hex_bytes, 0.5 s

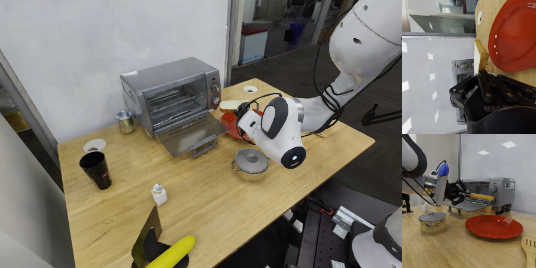R 146 465 678, -27 23 94, 7 97 -22, 9. Camera 615, 0 65 76, 100 0 0

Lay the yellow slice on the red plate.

AAB87C90076783080EFF4
